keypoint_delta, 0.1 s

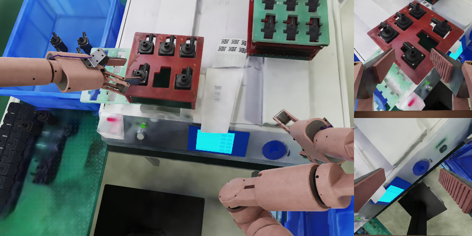R 239 620 157, 5 96 29, 62 19 -76, 81. L -156 540 313, 54 74 40, 60 0 -80, 60. Camera 875, -7 94 33, 100 7 0

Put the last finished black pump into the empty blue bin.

R500500500 L504505502502501496495501502
